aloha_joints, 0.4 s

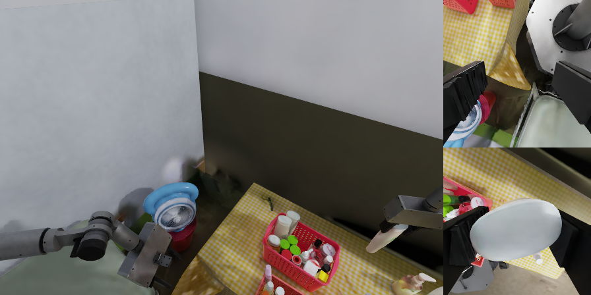R joints 97 -69 -52 -93 30 106 0, 444 -569 334, 15 -3 -99, -18 -98 0, 55. L joints 61 73 -33 -100 -43 61 33, 354 153 259, -2 -42 -91, -94 31 -12, 72. Base. Camera 82 -1 972, 78 -1 -63, -1 -100 0
[1.068, 1.279, -0.575, -1.747, -0.759, 1.058, 0.571, 1.00, 1.694, -1.208, -0.909, -1.615, 0.525, 1.852, 0.003, 0.77, 0.000, 0.000, 0.000]

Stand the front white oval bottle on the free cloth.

[1.068, 1.279, -0.575, -1.747, -0.759, 1.058, 0.571, 1.00, 1.586, -1.222, -0.867, -1.348, 0.549, 1.554, -0.206, 0.62, 0.000, 0.000, 0.000]
